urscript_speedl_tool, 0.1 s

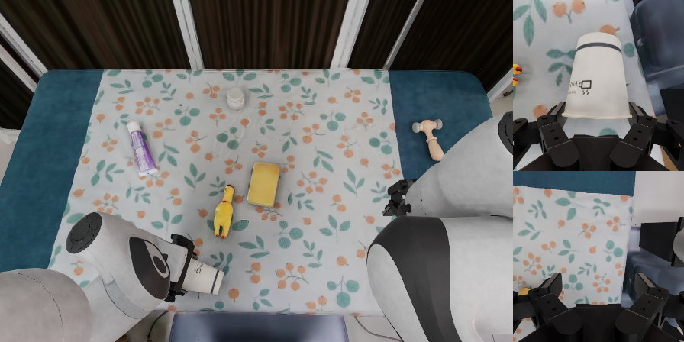R 223 562 125, 0 100 -2, 4 -2 -100, 85. L -173 823 104, 30 95 -7, -24 1 -97, 70. Camera 867, -1 91 41, 100 1 0

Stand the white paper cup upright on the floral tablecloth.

speedl(in_tool([0.000, 0.000, 0.000, 0.00, 0.00, 0.00]), a=5) # right
rq_move(0) # right
speedl(in_tool([0.002, 0.003, 0.003, -0.04, -0.03, -0.04]), a=5) # left
rq_move(44) # left
